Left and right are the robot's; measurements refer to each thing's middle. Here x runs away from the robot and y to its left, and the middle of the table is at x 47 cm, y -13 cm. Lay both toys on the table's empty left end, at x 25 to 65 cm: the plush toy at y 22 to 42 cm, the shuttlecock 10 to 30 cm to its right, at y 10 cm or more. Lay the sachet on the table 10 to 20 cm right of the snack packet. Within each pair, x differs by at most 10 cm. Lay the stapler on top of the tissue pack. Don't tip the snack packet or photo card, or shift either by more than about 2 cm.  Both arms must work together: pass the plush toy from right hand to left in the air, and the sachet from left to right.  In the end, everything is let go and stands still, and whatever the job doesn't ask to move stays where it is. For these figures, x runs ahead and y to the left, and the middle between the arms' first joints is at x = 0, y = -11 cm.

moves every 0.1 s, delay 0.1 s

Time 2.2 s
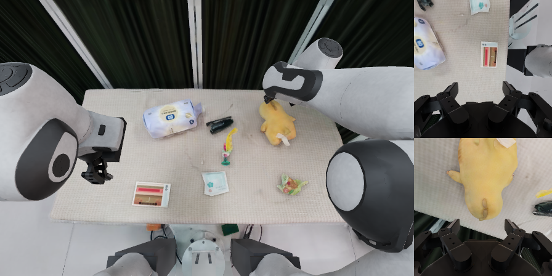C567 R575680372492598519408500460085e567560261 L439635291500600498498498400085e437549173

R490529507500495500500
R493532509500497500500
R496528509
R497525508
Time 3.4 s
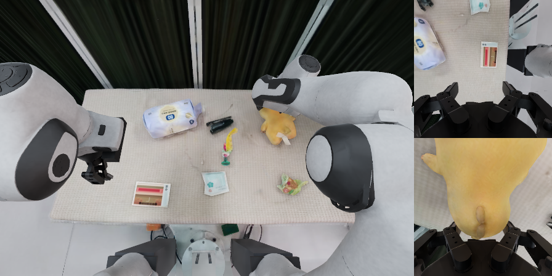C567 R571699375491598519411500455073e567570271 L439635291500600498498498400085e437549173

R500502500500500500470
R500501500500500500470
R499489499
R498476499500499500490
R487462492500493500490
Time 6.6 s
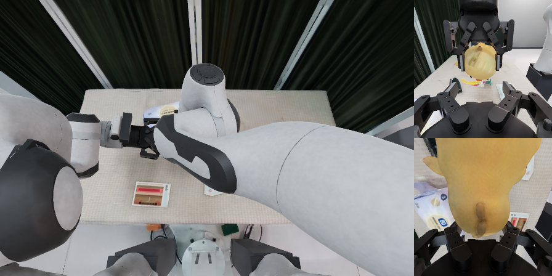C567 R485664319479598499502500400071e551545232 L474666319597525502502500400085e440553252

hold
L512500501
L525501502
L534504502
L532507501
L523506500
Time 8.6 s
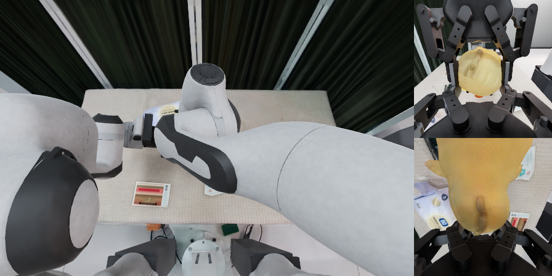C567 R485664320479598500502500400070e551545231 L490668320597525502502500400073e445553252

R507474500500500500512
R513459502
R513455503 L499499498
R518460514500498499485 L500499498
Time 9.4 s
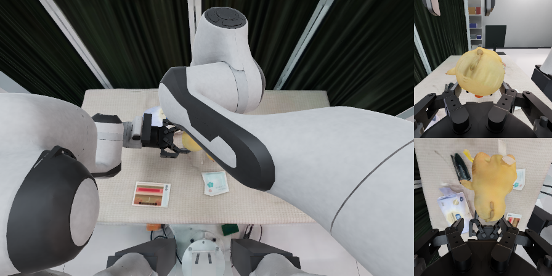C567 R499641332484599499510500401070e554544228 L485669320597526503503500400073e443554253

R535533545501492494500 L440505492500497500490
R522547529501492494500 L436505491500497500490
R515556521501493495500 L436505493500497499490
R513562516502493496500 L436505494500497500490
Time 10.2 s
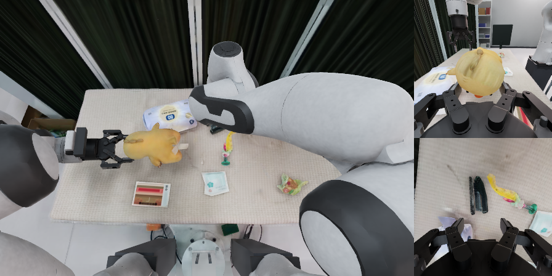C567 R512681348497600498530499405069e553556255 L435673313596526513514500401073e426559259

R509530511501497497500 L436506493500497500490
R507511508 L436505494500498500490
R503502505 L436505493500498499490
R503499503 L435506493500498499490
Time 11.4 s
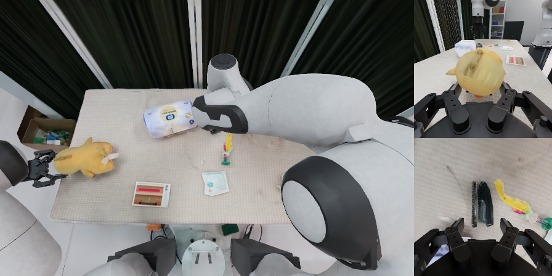C567 R515691352500600500534500406069e552562262 L368694304593525527528500404072e387594266

L497520503
L499522501
L499522501
L499513502
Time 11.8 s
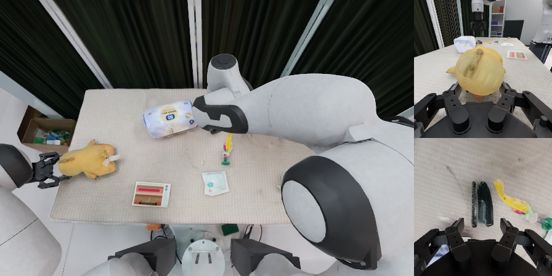C567 R515691352500600500534500406069e552562262 L367701305593525527528500404072e385599267

L499505502
L500501502
L500502501
L500502501
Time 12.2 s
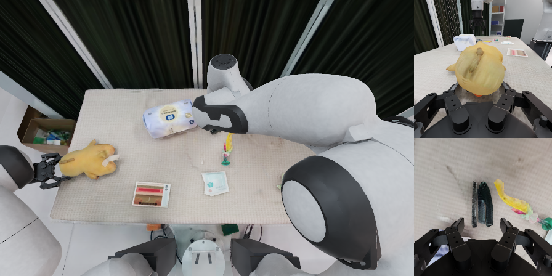C567 R515691352500600500534500406069e552562263 L367703305593525527527500404071e384601267

L500502501
L500502501
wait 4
R500512501 L500501500500500500514
R500523501 L500500500500500500514
R500531501 L490499497500500500514
R500529501 L481497494500500500507
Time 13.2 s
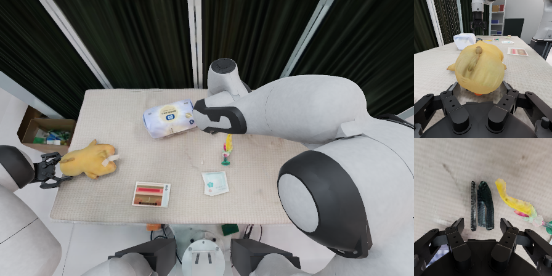C567 R515699352500600499534499406069e552565265 L366704305593526526527500404085e383602266

R499521501 L471494491
R499517501 L471493490
R500508501 L477483493
L482473495
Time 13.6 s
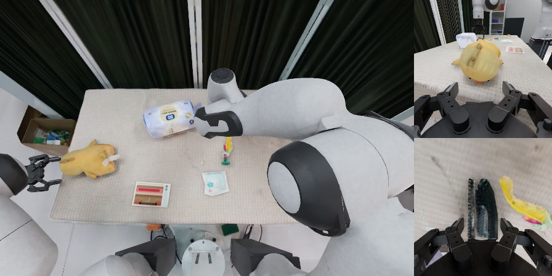C567 R515707352500600499534499406069e551569269 L355702302593526527528500404085e378604262

R500497500500500500460 L487459496
R499498499500500500460 L490451495
R499499498500500500460 L494459496
R500499499500500500460 L497471496
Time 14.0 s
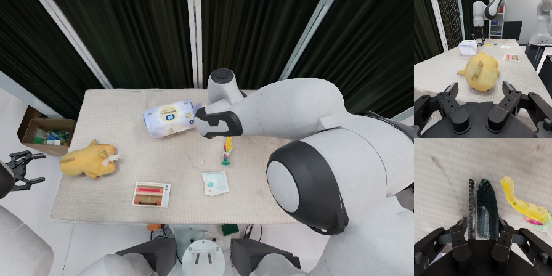C567 R515706352500600500534500406054e551570269 L350687301593526527527500404085e378599259

R500499499500500500467 L500489497
R500499500500500500467 L501496497
R500499500500500500467 L501497498
L500497498
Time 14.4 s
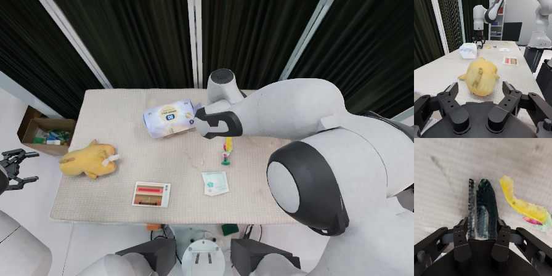C567 R515706352500600500534500406050e551569269 L350683301593526527527500404085e378596258

L500497498
L500497499
hold
hold
hold
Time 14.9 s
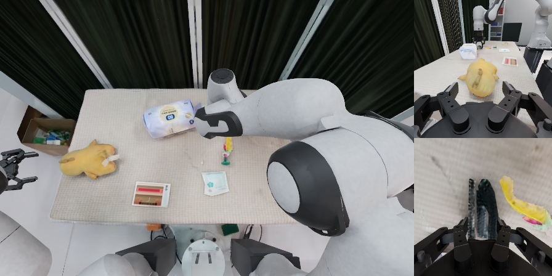C567 R515706352500600500534500406050e551569269 L350682300593526527527500404085e378596258

hold
R500487500
R500475500
R498457500
R496451499
R492445500499501501490
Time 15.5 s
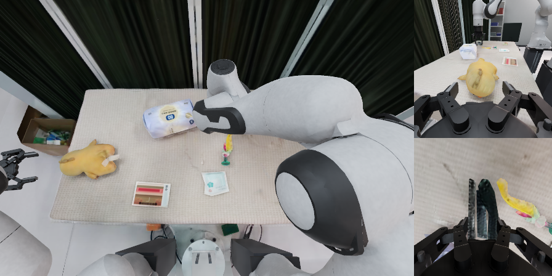C567 R514691352500600500534500406050e552562262 L350682300593526527527500404085e378596258

R490441500499502501490
R472450502
R456461503500501500490
R439485505500502500490
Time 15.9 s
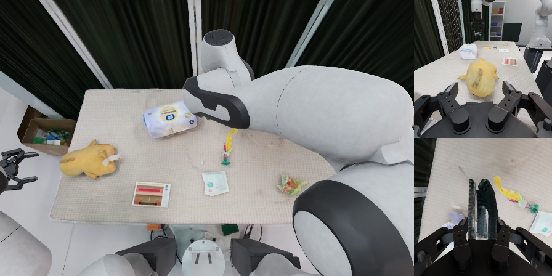C567 R506671352499600500532500405050e551557255 L350682300593526527527500404085e378596258

R437497508
R439504510500502499490
R438502509
R438502508
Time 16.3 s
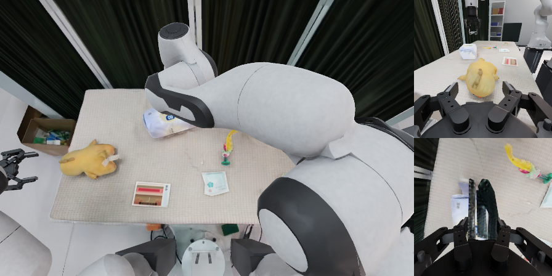C567 R480669354499600500530500405050e542563260 L350682300593526527527500404085e378596258

R439506508500502499490
R461526507
R482540506
R499537505
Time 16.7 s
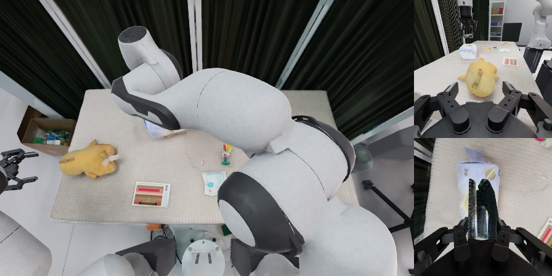C567 R459678354501600499528499404050e531575267 L350682300593526527527500404085e378596258

R500524505
R498514501
R499515501
R500513502
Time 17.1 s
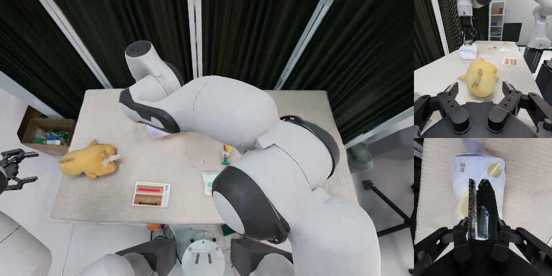C567 R459685355500600499528499404050e530579269 L350682300593526527527500404085e378596258

R500506502
R500498502
hold
hold
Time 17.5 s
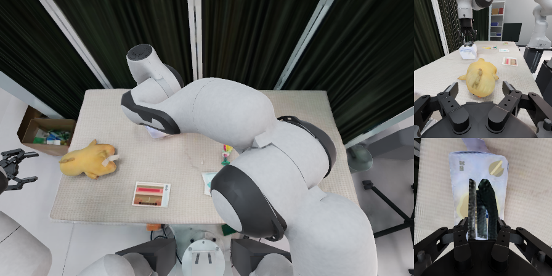C567 R459687355500600500528500404050e529580270 L350682300593526527527500404085e378596258

hold
hold
hold
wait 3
R500500500500501500522
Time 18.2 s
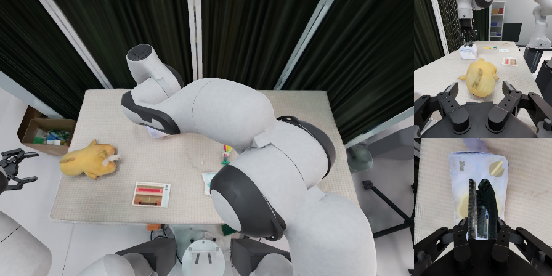C567 R459687356500600500528500404050e529580270 L350682300593526527527500404085e378596258

R500500500500501500522
R500486500500500500522
R500472499500500500516
R513466492499495500491
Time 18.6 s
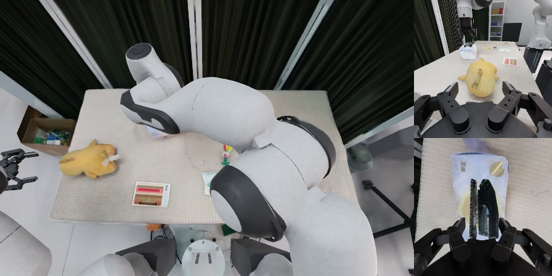C567 R459684356500600501528501404068e530579269 L350682300593526527527500404085e378596258

R524471484498490500483
R545489475499483501485
R555499470500478501494
R560504465500477501500
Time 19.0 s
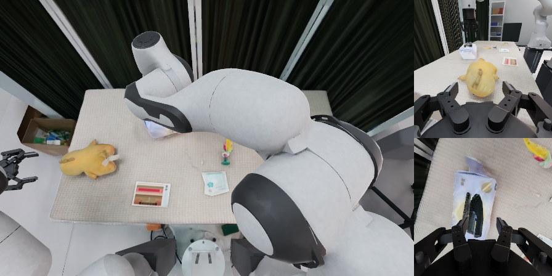C567 R471674350501600500546499411055e537567262 L350682300593526527527500404085e378596258

R559502465499477501500
R557500466499477501500
R558501466500477501500
R557507467500476502500
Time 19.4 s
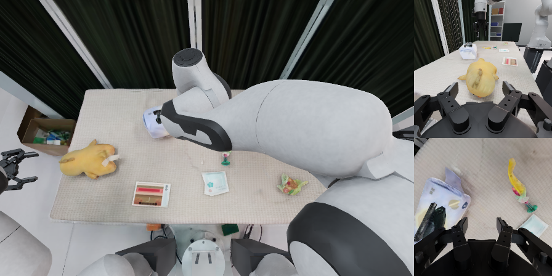C567 R499675336501600500577499436055e550553249 L350682300593526527527500404085e378596258

R556513467500475502500
R550525471500476501500
R543534474500477501500
R528533482500483501500
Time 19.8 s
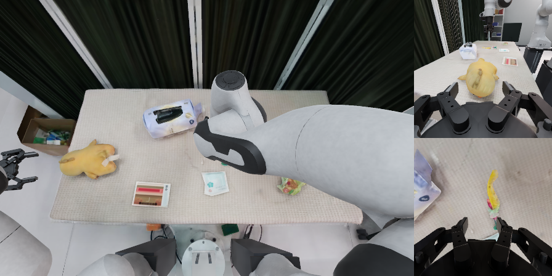C567 R519682326500600499593499463055e556548241 L350682300593526527527500404085e378596258

R521526490500489500500
R508511496500494500500
R501503497
hold
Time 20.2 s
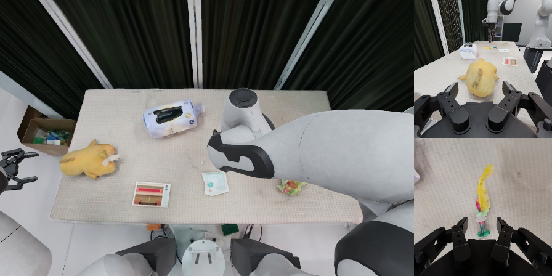C567 R526691323500600499597500477055e557549244 L350682300593526527527500404085e378596258

hold
R501500498
hold
hold
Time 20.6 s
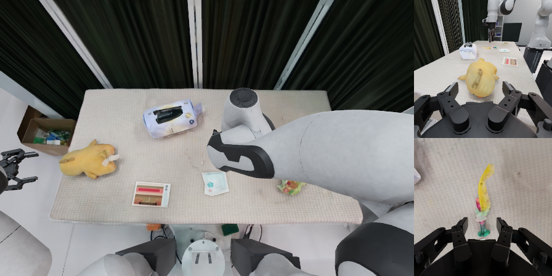C567 R526690322500600499597500477055e558549244 L350682300593526527527500404085e378596258

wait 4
R499511501
R499523502500501500500
R500532503
R500532503
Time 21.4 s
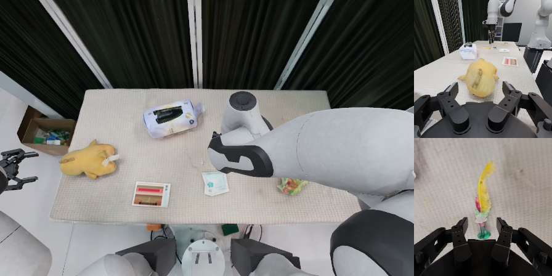C567 R526698322499600499597500477055e558551248 L350682300593526527527500404085e378596258

R500523503
R499519502
R500510502501501499460
R500503502501501499460
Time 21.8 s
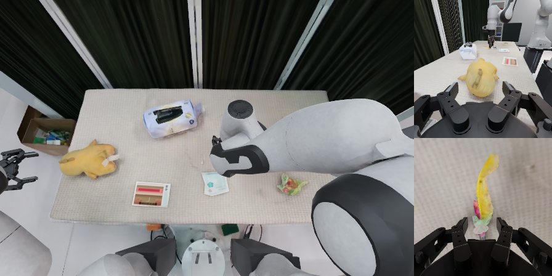C567 R526706322499600499597500476052e557555255 L350682300593526527527500404085e378596258

R500499502500500499460
R500500501500500500460
R501501501500500500466
R500501501500500500475
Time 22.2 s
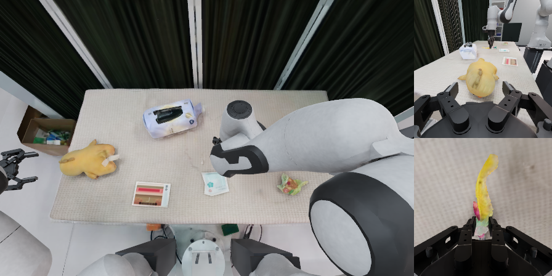C567 R526705323500600499597500476020e557556255 L350682300593526527527500404085e378596258

R500501500500500500484
R500501500500500500493
R500501500500500500494
R500501500500500500494
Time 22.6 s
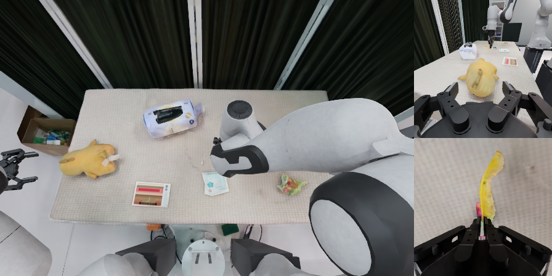C567 R526705323500600499597500476006e557555253 L350682300593526527527500404085e378596258

R500487500500499500494
R500474500
R498453499500497500494
R496444497500494500494
R489438496499491500494
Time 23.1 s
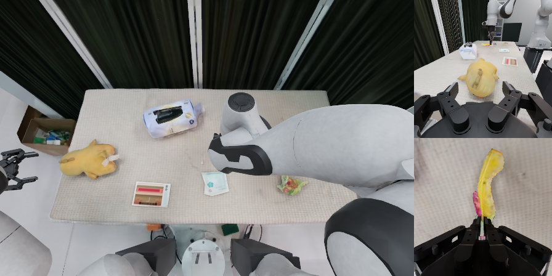C567 R525690323500600500598500481006e557550244 L350682300593526527527500404085e378596258

R486436496499490500494
R465449494499489500494
R448466492500488500494
R433489490499488500494
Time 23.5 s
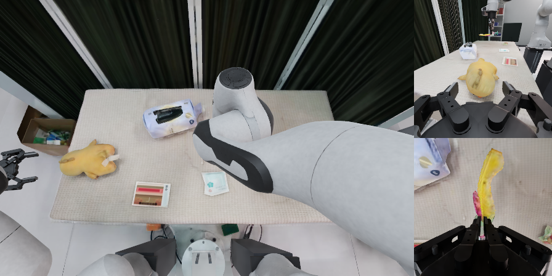C567 R511669321500600500600500498006e554545231 L350682300593526527527500404085e378596258

R435497492499490500494
R437500494499491500494
R435500494500491500494
R435498493500490499494
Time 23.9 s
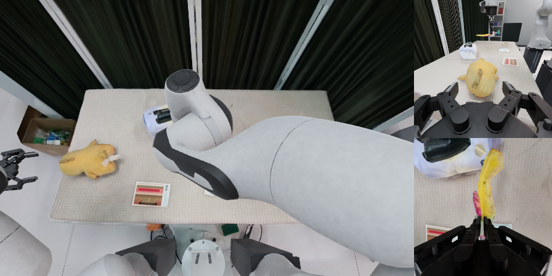C567 R487669317500600499599501512006e550547236 L350682300593526527527500404085e378596258

R435498493500490499494
R435498494500491500494
R435499494500491500494
R438508494500490499494
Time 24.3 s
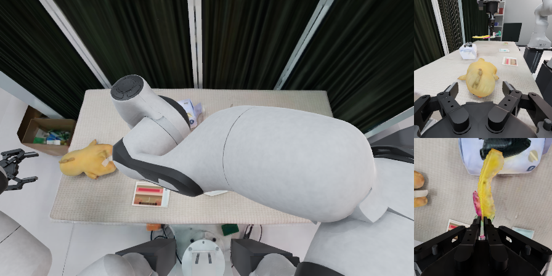C567 R456669313499600499596501528006e541555248 L350682300593526527527500404085e378596258

R440517495500489499494
R457540498500488499494
R475555501501489499494
R490557503501491500494
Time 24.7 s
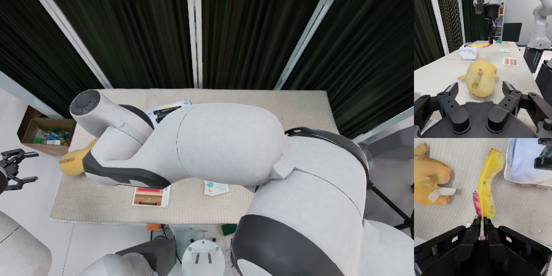C567 R438681310501600499591500542006e531566257 L350682300593526527527500404085e378596258

R492548502501492501494
R496529502501495500494
R498519502
R499514502
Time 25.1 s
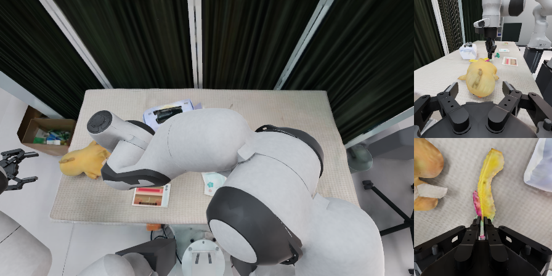C567 R436701310501600499586500551006e525576264 L350682300593526527527500404085e378596258

R499515501
R499509501
R499501502
R500500500
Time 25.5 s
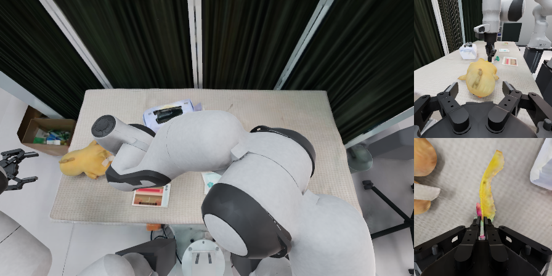C567 R436705310501600499586500551006e524579265 L350682300593526527527500404085e378596258

hold
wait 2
R500500500500500500540
R500499500500500500540
R500499500500500500540
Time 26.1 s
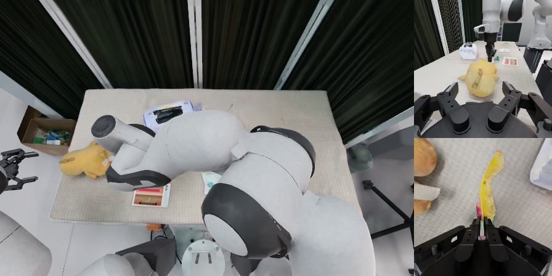C567 R436705310501600499586500551016e524578265 L350682300593526527527500404085e378596258

R500498501500500500535
R500484500500500500526
R500470500500500500518
R503458498500504500460
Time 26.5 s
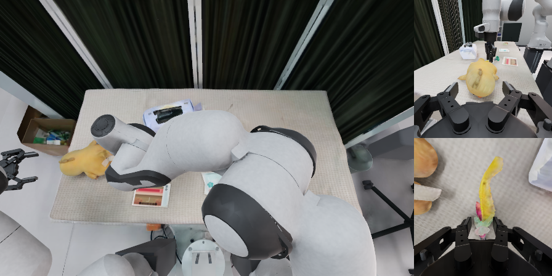C567 R435702311500600500586500550046e525577264 L350682300593526527527500404085e378596258

R507457497501508500460
R514465496503518502460
R519469494504526503460
R523474493504529505467
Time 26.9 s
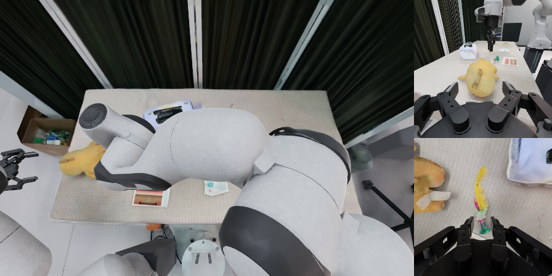C567 R440684310499600504596500527024e531565256 L350682300593526527527500404085e378595258

R523476494504530506476
R524481494503530507485 L510490500496498499460
R526486493502530507494 L519479501492497499460
R528491492501530509500 L540472507488495500460
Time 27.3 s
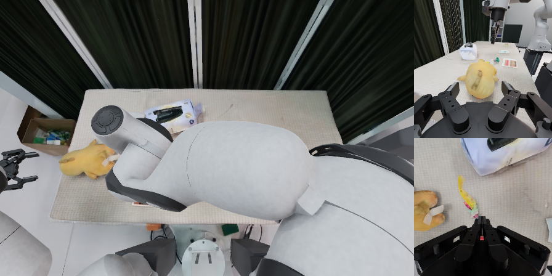C567 R449676308493599511598509482001e537554245 L353678301593525527530494405072e383590259

R531494492501529509500 L553473512484494501468
R533498491500529510500 L565487517484494501477
R532499491499529510499 L565498518484494501486
R532500491497529511499 L563503519485494500495
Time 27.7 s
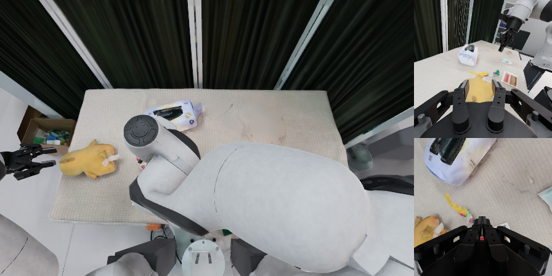C567 R460675306485598515582520446001e543548236 L373671307591531528536475410043e397573260

R533500491496529511499 L563502519485494500500
R533499491495528512499 L563500517484494501500
R531499490494527512499 L564501516484493501500
R531499490493527512499 L565501511485493500500
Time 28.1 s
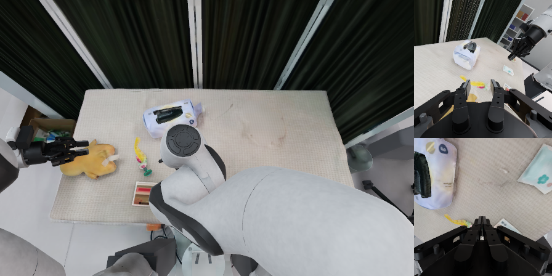C567 R474675303476596517547527416001e548545227 L399671315589537527543455422040e413561257

R531499491492527512499 L565502506484494500500
R531500491490526512499 L565501499484494500500
R530501491489525511499 L565500496484494501500
R528503492487525511499 L565500487484493500500
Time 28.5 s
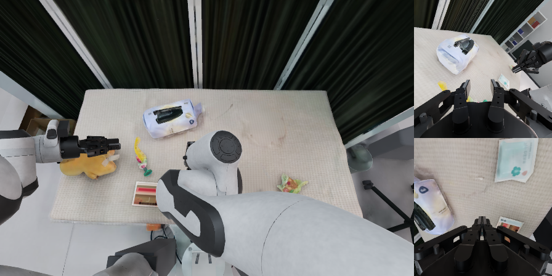C567 R487675300467593516504518402001e551543219 L426672317587542525548437439040e424552248

R528504492487526511499 L564501483484493500500
R527507492486525510499 L562502478485494500500
R526508492485525509499 L561502476485494501500
R524511492483524508499 L559506474484494501500
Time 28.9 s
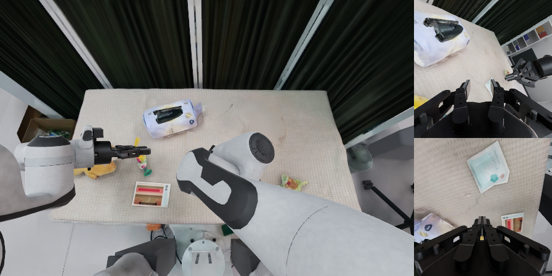C567 R501678297459590511460493409001e554542217 L456672309585548522552423463040e432545234

R524512493483524508499 L559512472484494501500
R523514494482524506499 L556523474483494500500
R522517495482524505499 L554529477483494500500
R521520495481524504499 L548537482484494501500
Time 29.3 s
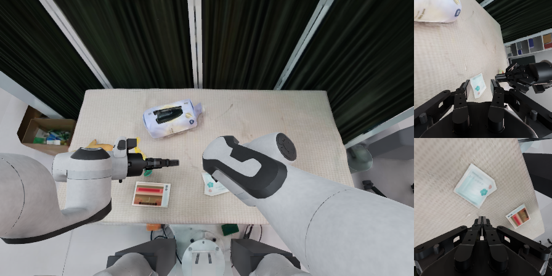C567 R510683295454589505435470430001e555542219 L476678300584551518554417485040e436544230

R521521495480523504499 L544542486485495501500
R519522496480522502499 L531536493488496501500
R517522497481521501499 L521527498492497500500
R512518497486516500499 L508510501497498500500
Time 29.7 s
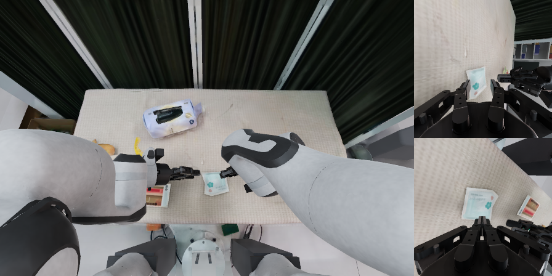C567 R520693293451587495417452473001e556544229 L493694295583555513554416507040e446548243

R508512498490511500499 L503503498
R503504500495505500499
hold
hold
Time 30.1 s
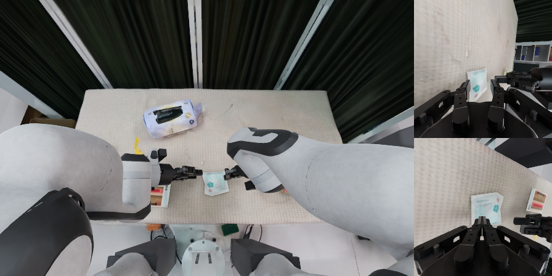C567 R522696292451587492414450486001e557545235 L494695295583554513554416508040e447550245

hold
hold
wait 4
R501506492 L502506500
R503512483 L505511499
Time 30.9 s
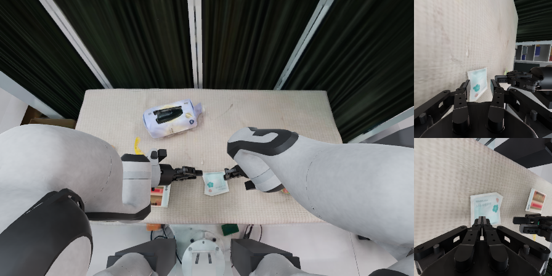C567 R522697292450586492415450486001e556546235 L494695294583555513554416508040e448550246

R504515479 L507516500
R503513483 L508516501
R500509493 L505509502
R500508497 L502503501
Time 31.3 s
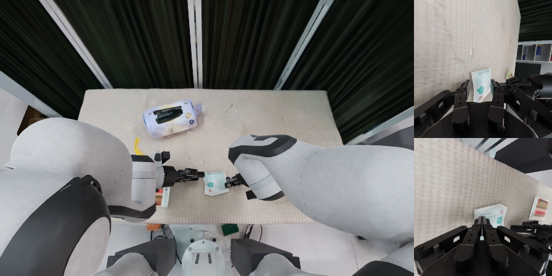C567 R523702285450586491415450486001e556546237 L497700294583555513554416508040e450553250

R500507500
R500507501
R500505500
R499503501
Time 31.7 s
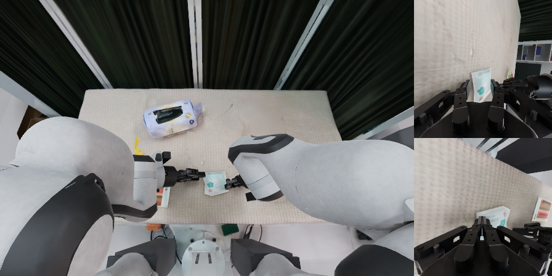C567 R524704285450586491415450486001e556547239 L497700294583555513554416508040e450553251

hold
hold
hold
hold
